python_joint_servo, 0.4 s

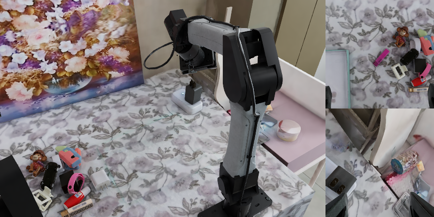R joints -7 96 82 -50 37 19, 374 -378 196, 28 -64 -72, -63 -69 36, 62. L joints 12 78 99 -83 5 11, 283 272 310, 47 0 -88, -1 -100 -1, 98. Camera -283 143 706, 67 -38 -64, -49 -87 0
right.servo_j([-0.123, 1.674, 1.431, -0.877, 0.639, 0.333])
right.gripper.move(0.062)
left.servo_j([0.205, 1.363, 1.728, -1.451, 0.095, 0.197])
left.gripper.move(0.098)

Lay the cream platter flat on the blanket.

right.servo_j([-0.115, 2.000, 1.638, -0.849, 0.987, 0.657])
